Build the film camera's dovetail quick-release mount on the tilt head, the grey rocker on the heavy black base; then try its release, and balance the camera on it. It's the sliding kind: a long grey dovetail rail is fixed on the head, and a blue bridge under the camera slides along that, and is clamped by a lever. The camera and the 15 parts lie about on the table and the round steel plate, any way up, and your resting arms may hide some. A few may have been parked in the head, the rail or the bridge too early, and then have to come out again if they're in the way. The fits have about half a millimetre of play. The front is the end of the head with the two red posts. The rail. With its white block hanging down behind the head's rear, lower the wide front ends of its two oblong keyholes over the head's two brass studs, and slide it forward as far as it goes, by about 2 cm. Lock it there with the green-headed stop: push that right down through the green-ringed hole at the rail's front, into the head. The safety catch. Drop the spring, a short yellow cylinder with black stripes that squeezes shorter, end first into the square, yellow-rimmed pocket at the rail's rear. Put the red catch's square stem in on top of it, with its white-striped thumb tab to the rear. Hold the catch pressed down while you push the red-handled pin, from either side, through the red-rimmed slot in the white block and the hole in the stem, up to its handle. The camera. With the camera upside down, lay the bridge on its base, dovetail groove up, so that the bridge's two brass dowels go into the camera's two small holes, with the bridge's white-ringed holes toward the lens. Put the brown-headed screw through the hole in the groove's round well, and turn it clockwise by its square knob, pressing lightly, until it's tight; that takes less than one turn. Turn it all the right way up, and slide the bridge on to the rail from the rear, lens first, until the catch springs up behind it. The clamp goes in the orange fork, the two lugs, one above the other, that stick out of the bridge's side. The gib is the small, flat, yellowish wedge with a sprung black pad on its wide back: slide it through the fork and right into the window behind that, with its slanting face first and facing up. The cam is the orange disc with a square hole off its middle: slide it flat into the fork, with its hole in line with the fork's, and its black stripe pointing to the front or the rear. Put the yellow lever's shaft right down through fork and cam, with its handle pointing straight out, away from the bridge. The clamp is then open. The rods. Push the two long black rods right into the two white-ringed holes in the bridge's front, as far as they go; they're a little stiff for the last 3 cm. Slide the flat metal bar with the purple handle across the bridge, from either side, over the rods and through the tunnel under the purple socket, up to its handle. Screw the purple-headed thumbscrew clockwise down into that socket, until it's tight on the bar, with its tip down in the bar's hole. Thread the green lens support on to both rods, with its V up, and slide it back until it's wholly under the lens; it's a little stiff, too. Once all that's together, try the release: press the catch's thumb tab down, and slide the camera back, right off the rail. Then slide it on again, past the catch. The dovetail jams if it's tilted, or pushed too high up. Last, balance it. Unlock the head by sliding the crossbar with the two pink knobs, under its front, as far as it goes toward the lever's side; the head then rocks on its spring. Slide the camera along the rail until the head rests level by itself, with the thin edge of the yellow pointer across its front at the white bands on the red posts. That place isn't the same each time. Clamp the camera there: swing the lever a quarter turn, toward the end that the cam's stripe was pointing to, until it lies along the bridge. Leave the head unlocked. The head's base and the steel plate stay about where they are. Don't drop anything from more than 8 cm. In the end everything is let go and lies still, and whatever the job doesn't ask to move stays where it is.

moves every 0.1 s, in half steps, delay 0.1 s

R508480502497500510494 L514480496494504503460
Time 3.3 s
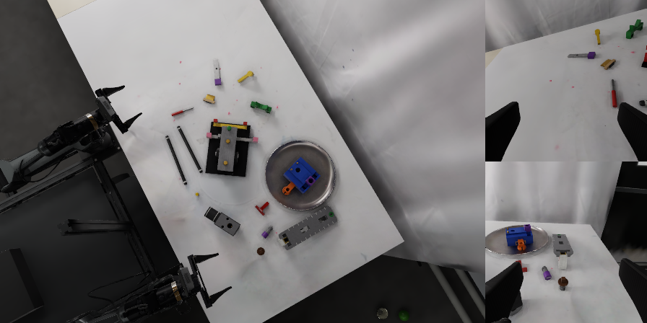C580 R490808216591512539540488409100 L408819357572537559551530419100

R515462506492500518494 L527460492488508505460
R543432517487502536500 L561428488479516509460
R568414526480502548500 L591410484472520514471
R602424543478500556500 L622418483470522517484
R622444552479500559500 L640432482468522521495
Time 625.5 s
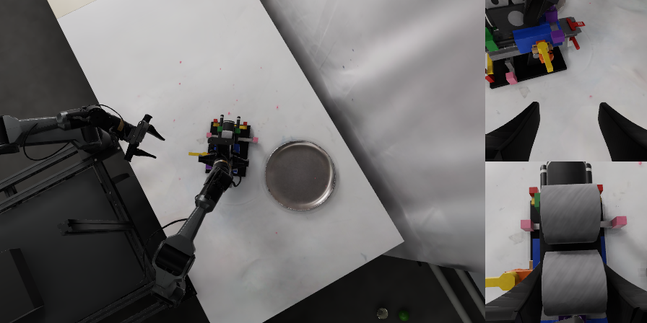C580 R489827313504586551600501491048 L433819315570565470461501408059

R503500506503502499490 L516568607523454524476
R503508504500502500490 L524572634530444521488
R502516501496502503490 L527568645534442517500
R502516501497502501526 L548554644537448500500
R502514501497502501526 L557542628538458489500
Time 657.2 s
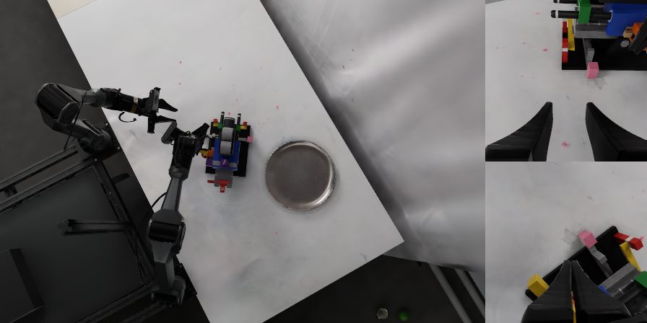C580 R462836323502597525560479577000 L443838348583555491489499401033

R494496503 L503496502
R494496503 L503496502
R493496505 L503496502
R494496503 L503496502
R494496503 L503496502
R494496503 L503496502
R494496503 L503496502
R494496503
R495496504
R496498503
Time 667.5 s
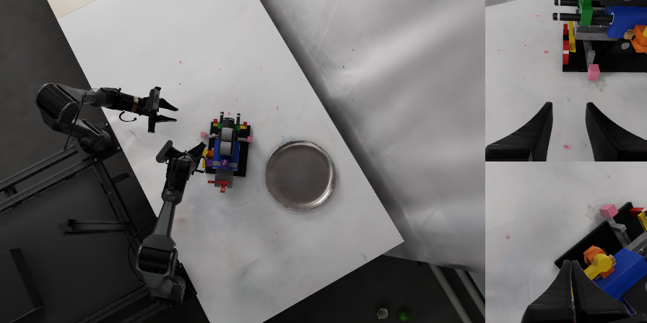C580 R462827305504596528565476572000 L443837349584554491489500401033

R595416424529568509500
R593424407532572509500
R588430400532574509500
R577438390534576510540
R572444382536578509540
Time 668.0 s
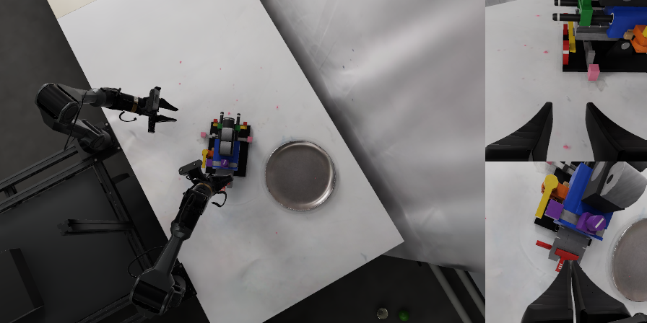C580 R482813285516591538592473527006 L443837349584554491489500401033

R561454374537582507540
R554462370539584508529
R543474366540586506515
R533482363542586507505
R518494364544586504500
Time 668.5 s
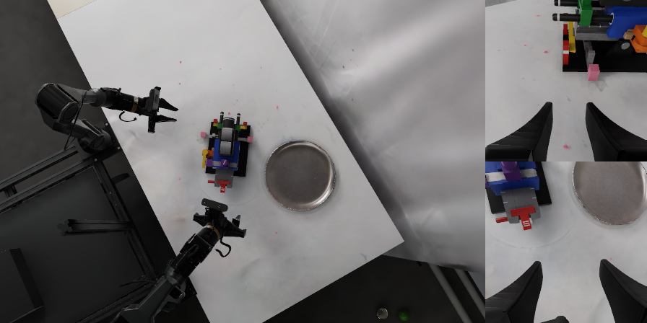C580 R494807256535585541591480463059 L443837349584554491489500401033

R509502368545586502500
R500508393541574500500
R497508414535562499500
R500500454525536496500
R503492483515516494500
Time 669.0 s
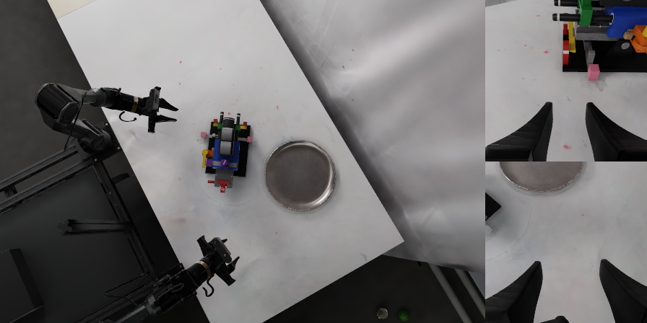C580 R495811231553578534557497418059 L443837349584554491489500401033

R503486502508504493500
R502486508508500493500
R502486508508498493500
R502486508507498492500
R501486510506498494500
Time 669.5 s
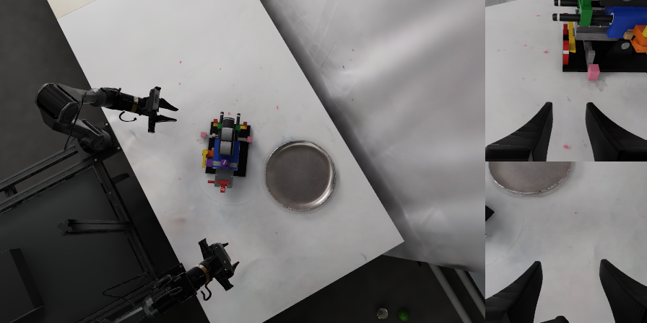C580 R495811228555577533553499415059 L443837349584554491489500401033

R500486509506498494500
R500486509506498494500
R500486509506496494500
R500486509506496494500
R500486509506496494500
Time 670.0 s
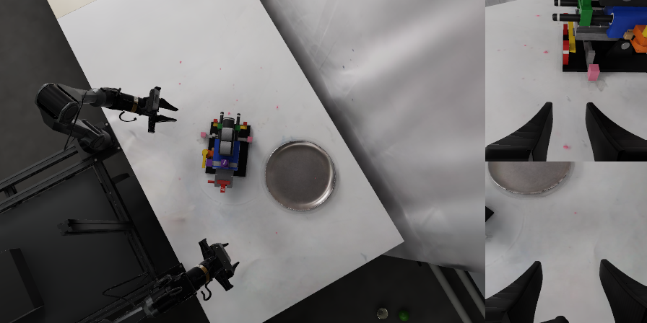C580 R495811228555577533553499415059 L443837349584554491489500401033

R500486509506498494500
R500486509506498494500
R499486511507498495500
R500486509506498494500
R500486509506496494500
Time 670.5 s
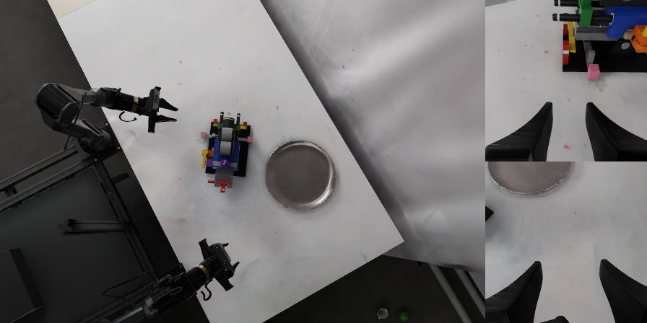C580 R495811228555577533552499415059 L443837349584554491489500401033

R500486509506496494500
R500486509506496494500
R499486511506498494500
R499486511507498495500
R500486509507498495500
R500486509506498494500
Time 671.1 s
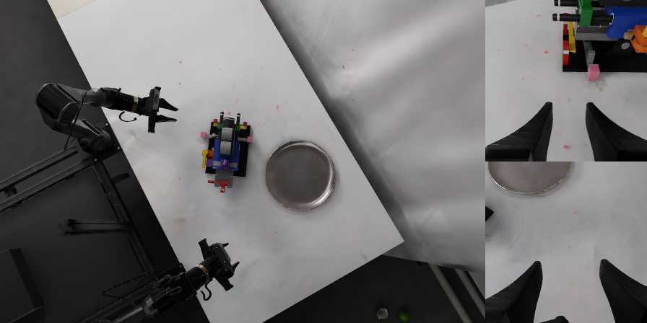C580 R495811228555577533553499415059 L443837349584554491489500401033

R500486509506496494500
R500486509507498495500
R500486509507498495500
R499486511506498494500
R499486511506496494500
R500486509507498495500
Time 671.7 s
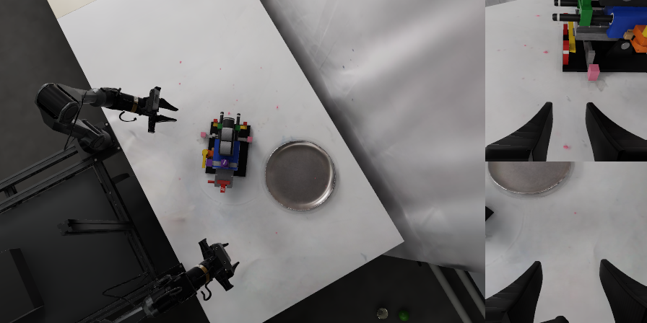C580 R495811228555577533553499415059 L443837348584554491489500401033

R500486509506498494500
R500486509506496494500
R499486511507496495500
R500486509507496495500
R500486509506498494500
R500486509506498494500
